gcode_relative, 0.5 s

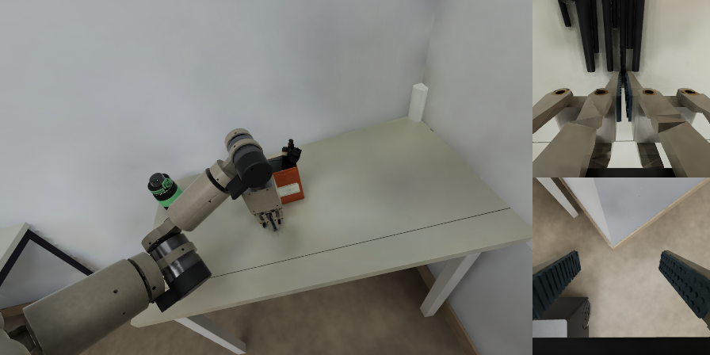R 449 -433 -203, 41 -2 -91, -1 -100 2, 76. L 581 332 16, 0 0 -100, 58 -82 0, 3. Base. Head 32 50. Camera 297 22 624, 51 49 -70, 48 -84 -25

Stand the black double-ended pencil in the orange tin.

T2 G91 G1 X-13.7 Y0.9 Z95.6 A2.7 B-3.1 C-3.6 S0.0
